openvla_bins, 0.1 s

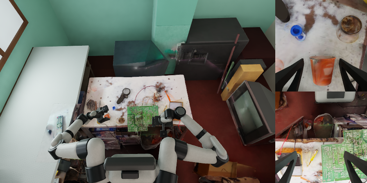R 165 236 1120, 2 52 86, -100 0 2, 89. L -246 198 1311, 63 19 76, 36 79 -50, 67. Camera 1239, -3 -53 -85

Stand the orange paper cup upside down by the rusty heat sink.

128 128 128 128 128 128 252 127 128 128 133 139 121 192
